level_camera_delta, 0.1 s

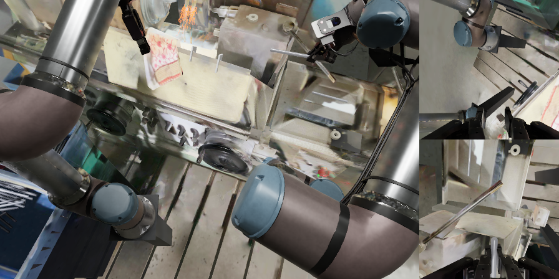R 288 543 544, -27 94 22, -21 16 -96, 10. L -178 507 540, 31 79 -52, -14 58 80, 33. Camera 998, 0 89 46, 100 1 0

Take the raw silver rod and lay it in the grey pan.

R614496505491506501490 L496499505501500500501
